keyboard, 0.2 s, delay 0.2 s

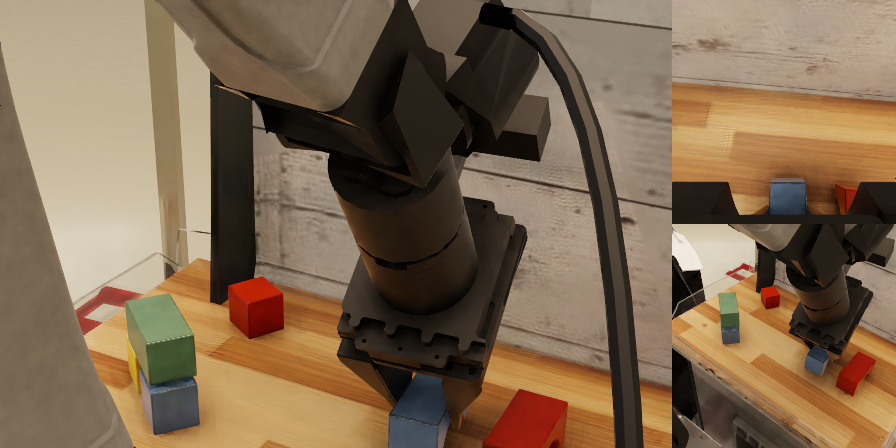R 53 368 536, 23 82 53, 92 0 -40, 28. Camera 390, 0 42 91, 100 0 0

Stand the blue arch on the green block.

> a10 r33 w12 i3 q2 l2 x28
